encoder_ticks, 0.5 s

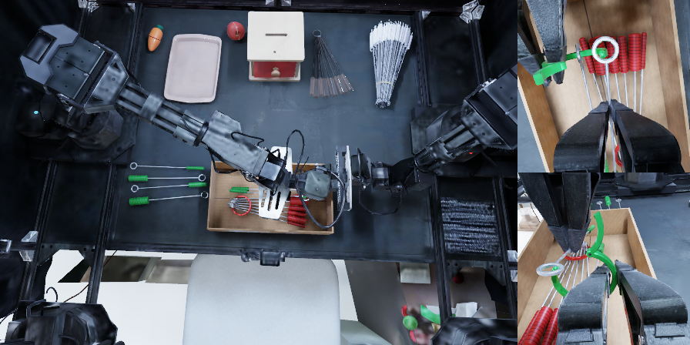R joints 37 22 57 37 -78 -6, -136 -71 97, 0 100 -9, 100 0 -2, 3. L joints -20 25 -6 4 53 -14, -177 -28 105, -7 -30 -95, -99 16 2, 1. Camera -312 20 831, 25 2 -97, 4 -100 -1
2466,2299,2698,2473,1164,1984,3,1823,2331,1977,2097,2651,1883,1

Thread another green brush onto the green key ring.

2466,2299,2698,2473,1164,1984,0,1826,2356,1976,2098,2646,1878,0
